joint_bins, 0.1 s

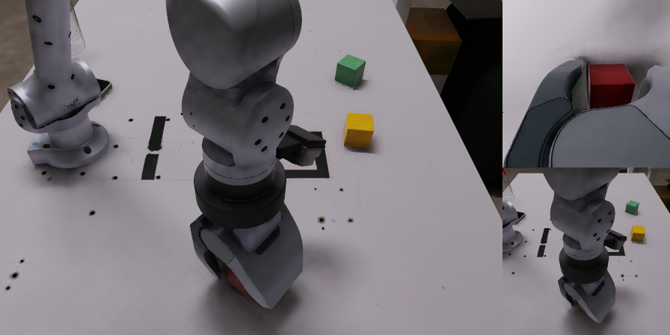R joints -42 116 -78 52 1 -2, 275 -245 25, 0 0 -100, 76 -65 0, 61. Camera 274 -511 473, 2 69 -72, 100 -2 0

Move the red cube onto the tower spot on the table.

128 129 126 129 127 128 114
